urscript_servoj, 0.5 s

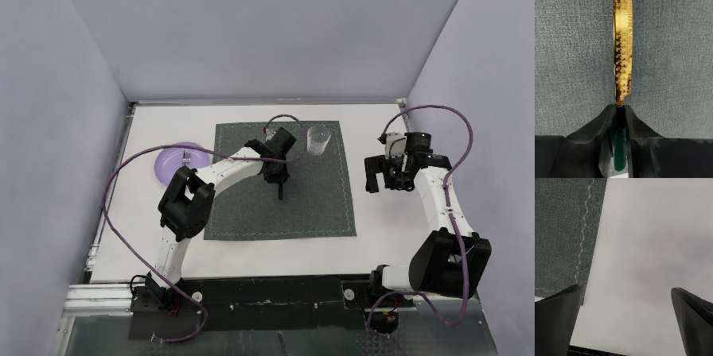R joints -11 79 63 -47 -11 -22, 302 -344 141, 47 10 -87, 20 -98 -1, 91. L joints -43 121 97 -40 -6 -43, 359 -32 67, 40 -22 -89, -2 -97 23, 11. Camera -156 27 953, 51 -2 -86, -2 -100 1
servoj([-0.1990, 1.3755, 1.1024, -0.8254, -0.1888, -0.3766]) # right
rq_move(1) # right
servoj([-0.7477, 2.1189, 1.7004, -0.6956, -0.1003, -0.7507]) # left
rq_move(225) # left

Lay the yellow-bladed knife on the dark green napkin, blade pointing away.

servoj([-0.8690, 2.2859, 1.9545, -0.7888, -0.2118, -0.9005]) # left
rq_move(255) # left
